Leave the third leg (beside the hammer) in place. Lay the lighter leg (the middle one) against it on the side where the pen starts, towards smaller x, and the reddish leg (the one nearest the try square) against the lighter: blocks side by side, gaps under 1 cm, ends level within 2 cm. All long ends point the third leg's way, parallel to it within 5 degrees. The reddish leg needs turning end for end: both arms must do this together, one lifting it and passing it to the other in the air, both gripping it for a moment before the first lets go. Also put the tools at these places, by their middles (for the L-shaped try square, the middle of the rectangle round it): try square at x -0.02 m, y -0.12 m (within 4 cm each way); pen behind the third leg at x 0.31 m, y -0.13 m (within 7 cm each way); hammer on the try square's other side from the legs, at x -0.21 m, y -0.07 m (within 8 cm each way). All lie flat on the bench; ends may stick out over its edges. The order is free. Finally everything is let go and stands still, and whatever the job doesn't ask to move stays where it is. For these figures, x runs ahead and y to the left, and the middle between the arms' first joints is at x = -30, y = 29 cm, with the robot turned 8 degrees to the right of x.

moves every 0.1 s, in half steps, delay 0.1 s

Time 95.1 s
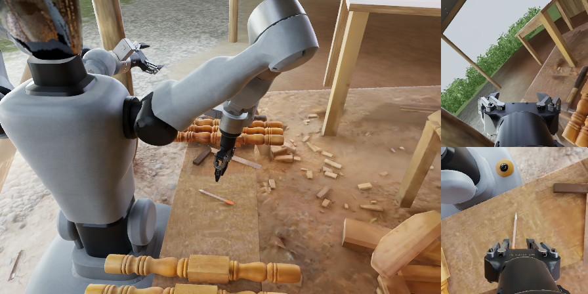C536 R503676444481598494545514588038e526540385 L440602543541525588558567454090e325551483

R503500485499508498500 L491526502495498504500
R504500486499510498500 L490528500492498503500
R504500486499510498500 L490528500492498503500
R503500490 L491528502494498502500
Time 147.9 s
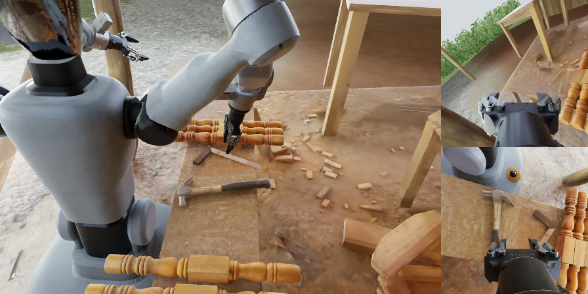C536 R509656465480597516487481597050e516534375 L424603559552547571550551430090e305549466

hold
hold
hold
hold
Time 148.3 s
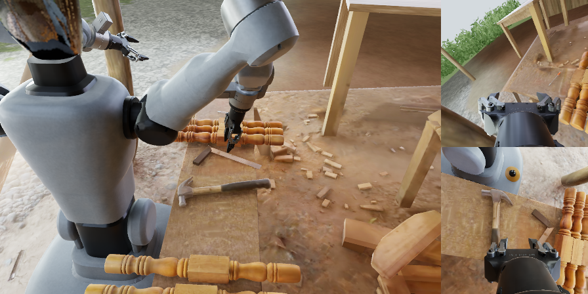C536 R509655465480597516487481597050e515533375 L424603559552547571550551430090e305549466

hold
hold
hold
hold
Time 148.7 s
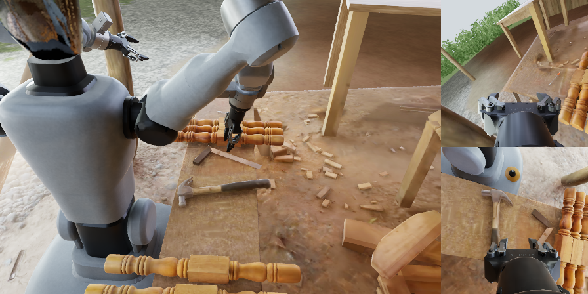C536 R509655465480597516487481597050e515533375 L424603559552547571550551430090e305549466

hold
hold
hold
hold
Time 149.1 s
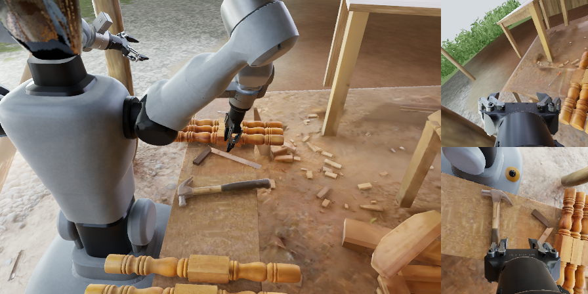C536 R509655465480597516487481597050e515533375 L424603559552547571550551430090e305549466

done
